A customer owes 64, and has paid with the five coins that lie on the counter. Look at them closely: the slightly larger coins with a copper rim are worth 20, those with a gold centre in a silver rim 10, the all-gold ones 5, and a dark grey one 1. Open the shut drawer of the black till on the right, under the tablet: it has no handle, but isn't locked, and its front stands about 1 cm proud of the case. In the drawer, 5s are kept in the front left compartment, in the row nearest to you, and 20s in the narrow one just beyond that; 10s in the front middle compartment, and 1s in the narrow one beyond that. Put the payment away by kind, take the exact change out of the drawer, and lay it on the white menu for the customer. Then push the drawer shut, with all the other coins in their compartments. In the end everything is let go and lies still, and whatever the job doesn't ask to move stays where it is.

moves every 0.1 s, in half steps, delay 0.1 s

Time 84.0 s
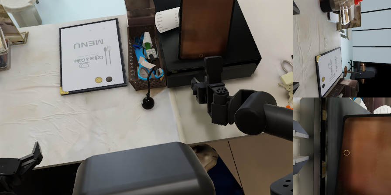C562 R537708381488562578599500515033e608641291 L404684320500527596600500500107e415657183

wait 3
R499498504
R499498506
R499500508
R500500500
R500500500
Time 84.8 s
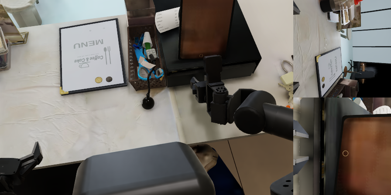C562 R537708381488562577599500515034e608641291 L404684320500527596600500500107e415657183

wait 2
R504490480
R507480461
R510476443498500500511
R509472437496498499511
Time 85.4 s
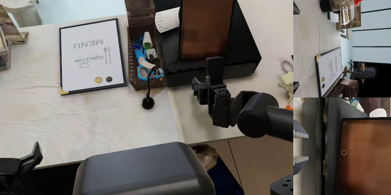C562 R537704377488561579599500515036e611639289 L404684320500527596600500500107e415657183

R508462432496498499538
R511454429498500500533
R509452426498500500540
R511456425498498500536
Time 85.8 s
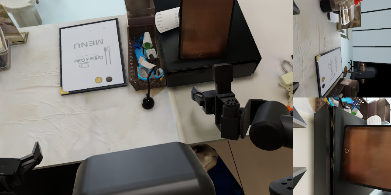C562 R539694364488561578599500515076e617631283 L404684320500527596600500500107e415657183

R506476454498498500525
R503498482498500500511
R501506494
R501506494
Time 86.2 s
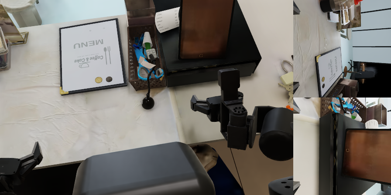C562 R540689358488561578599500515107e620626279 L404684320500527596600500500107e415657183

R501506494
R499506494
R501504496
R501504496
R501504496
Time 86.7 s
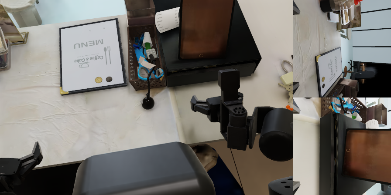C562 R540690357488561578599500515107e620626279 L404684320500527596600500500107e415657183

R501504496
R500504498
R500504498
hold
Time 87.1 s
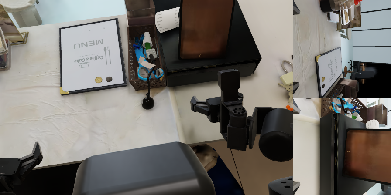C562 R540690357488562578599500515107e620626279 L404684320500527596600500500107e415657183

hold
hold
hold
hold
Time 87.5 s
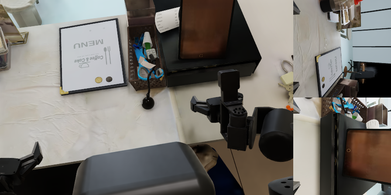C562 R540690357488562578599500515107e620626279 L404684320500527596600500500107e415657183

hold
hold
hold
hold
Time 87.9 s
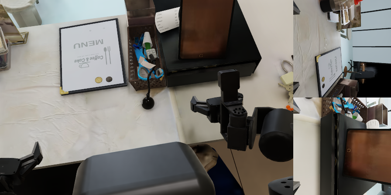C562 R540690357488562578599500515107e620626279 L404684320500527596600500500107e415657183

done
